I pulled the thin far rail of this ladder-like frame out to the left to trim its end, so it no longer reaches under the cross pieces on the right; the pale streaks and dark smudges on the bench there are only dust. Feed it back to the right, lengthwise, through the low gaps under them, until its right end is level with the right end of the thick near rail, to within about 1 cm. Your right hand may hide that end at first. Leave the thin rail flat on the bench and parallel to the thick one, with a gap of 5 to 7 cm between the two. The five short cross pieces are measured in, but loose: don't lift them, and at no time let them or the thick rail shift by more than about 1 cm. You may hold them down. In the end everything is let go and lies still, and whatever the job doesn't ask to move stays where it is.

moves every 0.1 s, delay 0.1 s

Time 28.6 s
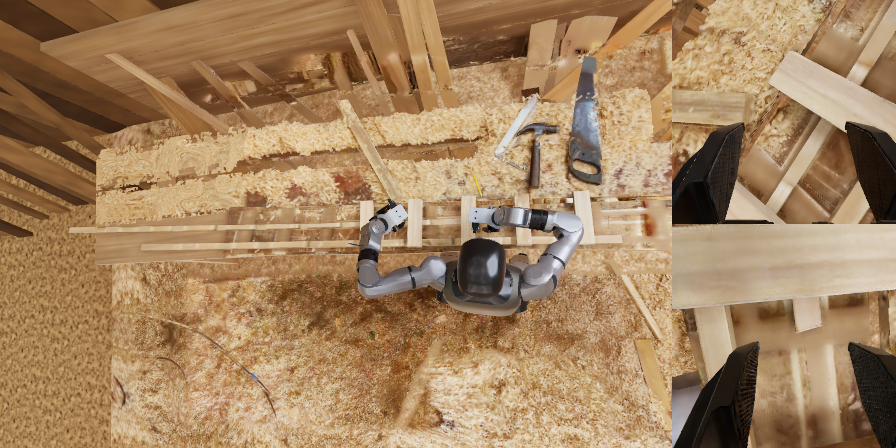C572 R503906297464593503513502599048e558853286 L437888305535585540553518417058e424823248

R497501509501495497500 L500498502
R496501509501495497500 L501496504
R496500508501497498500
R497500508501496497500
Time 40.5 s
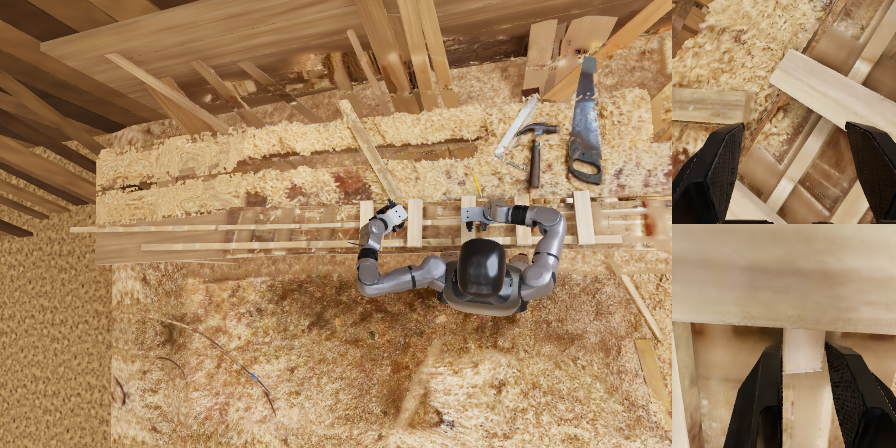C572 R502920300474596492498508600022e548854290 L437888306535584541553519417058e424822249

R524500501
R519500499
R518500499
R520500498
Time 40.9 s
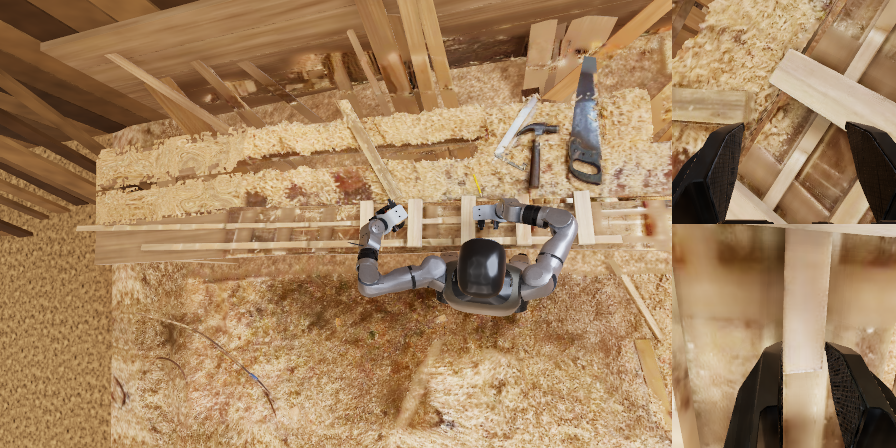C572 R513920301475597493499507600022e556852288 L437888306535584541553519417058e424822249

R516500499
R510500498
R508500499
R508500499
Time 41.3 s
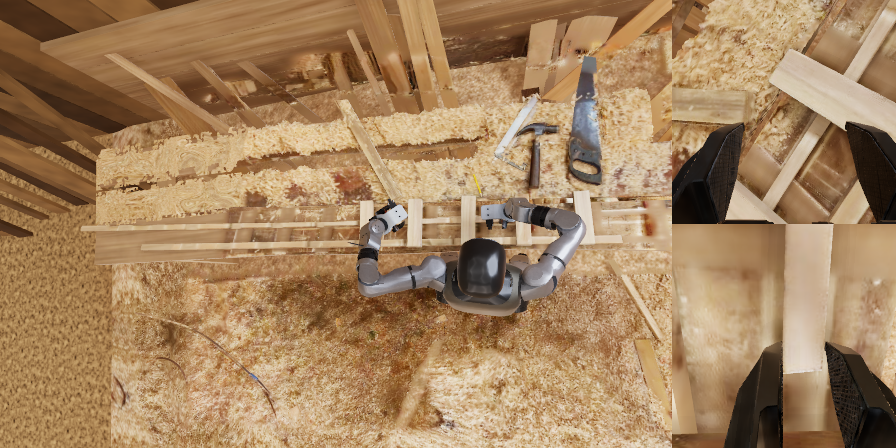C572 R518920301475597493499507600022e560850286 L437888306535584541553519417058e424822249

R508500499
R506500498
R506500498
R506500498
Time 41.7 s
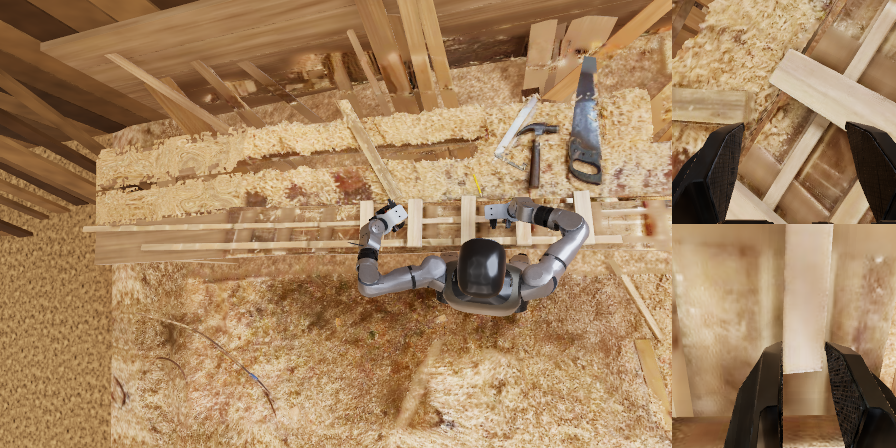C572 R520920301475597493499507600022e561850285 L437888306535584541553519417058e424822249

R506500498
R505500498
R502500498
R501500498
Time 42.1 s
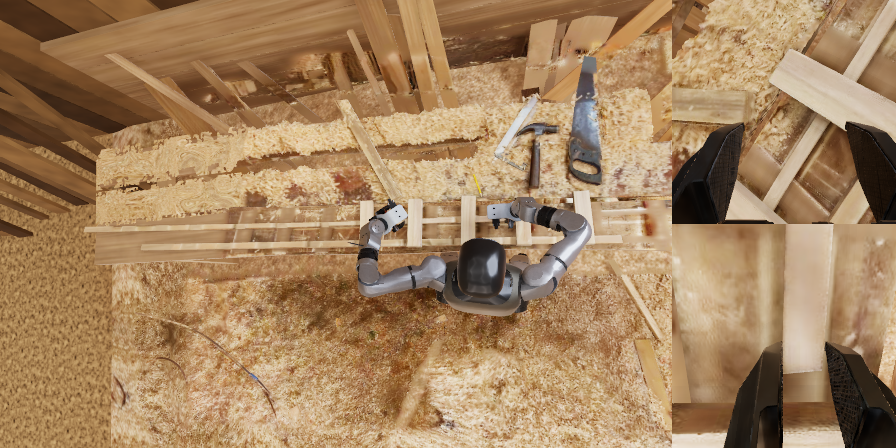C572 R522920301475597493499507600022e563849285 L437888306535584541553519417058e424822249

R500500498e503504497
R500500498
hold
hold
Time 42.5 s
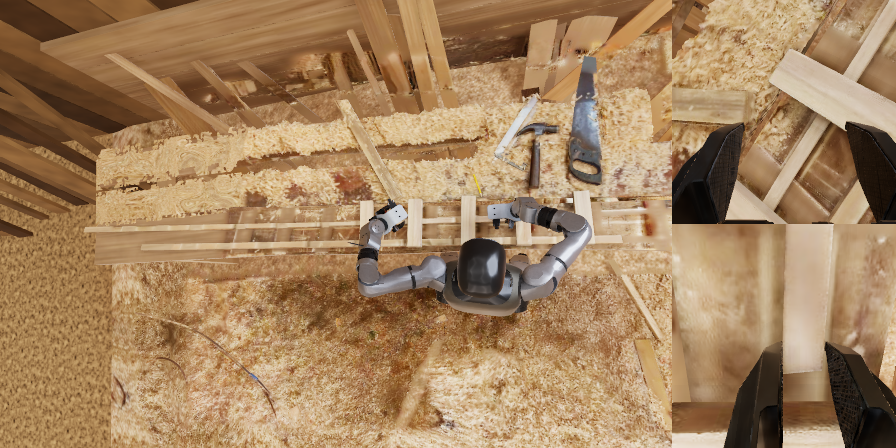C572 R522920301475596493499507600022e563850284 L437888306535584541553519417058e424822249

hold
hold
hold
hold
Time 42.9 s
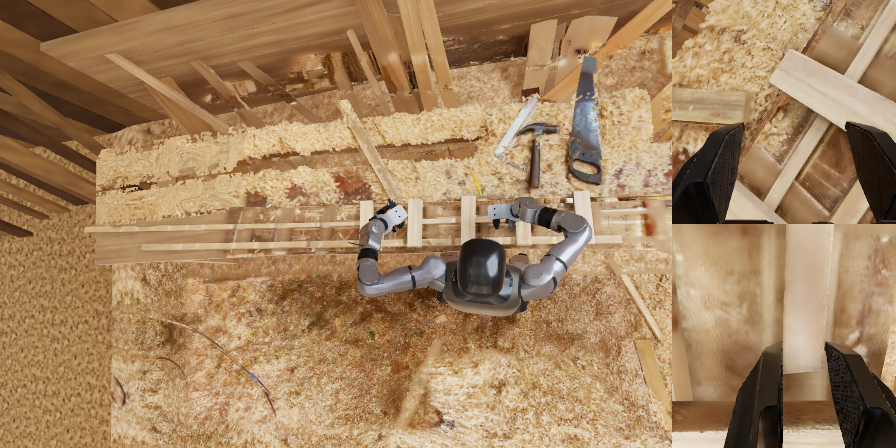C572 R523920301475596492498507600022e563850284 L437888306535584541553519417058e424822249

R498499500500500501524
R498499500500500501524
R486498501501501500516
R476497501
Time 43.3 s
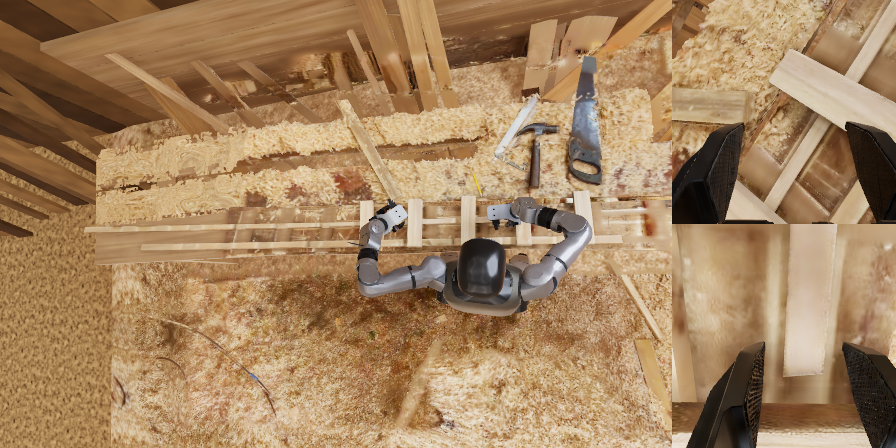C572 R521920300474596492497508600043e561851285 L437888306535584541553519417058e424822249

R466498502
R464499503
R471500504500503499500
R478501506501504499500
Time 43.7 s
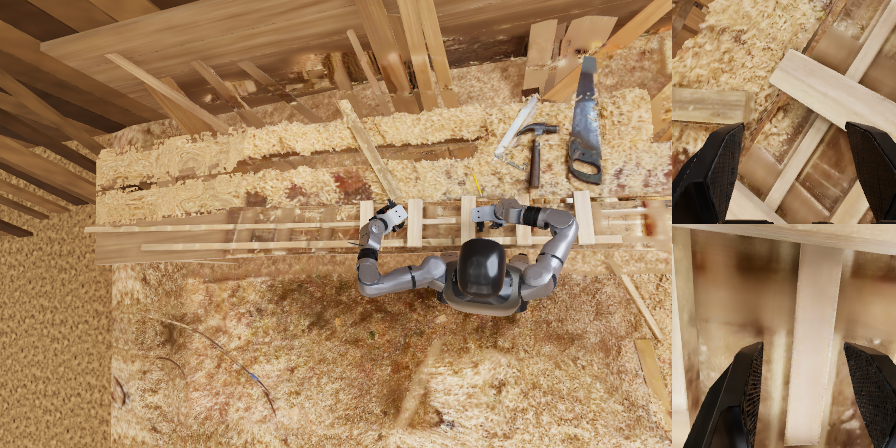C572 R508919299474596491495508600043e554853288 L437888306535584541553519417058e424822249

R478501505501503499500
R484502504501503499496
R493502505501503499500
R499502505501503499466
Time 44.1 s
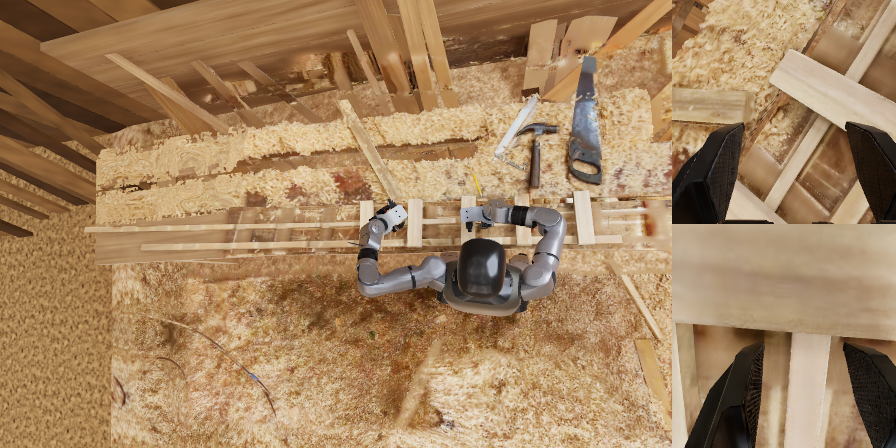C572 R501920300474596492496507600042e547855290 L437888306535584541553519417058e424822249

R499501503500502499468
R500501503500502499481
R501501502500501499487
R501500501500501500487
